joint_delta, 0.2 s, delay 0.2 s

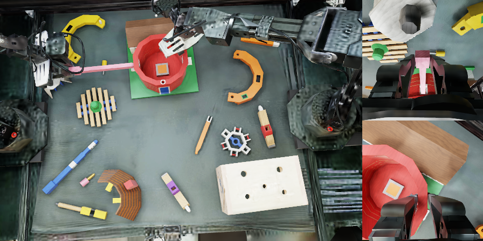R joints -26 19 4 -9 54 36, 224 -50 88, 21 13 -97, 55 -84 1, 14. L joints 62 -22 59 -38 42 84, 168 279 85, 3 -51 -86, 100 5 0, 21. Camera -191 -26 901, 23 -2 -97, -5 -100 0

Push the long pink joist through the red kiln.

R500500500500500500486 L492516502489481506479
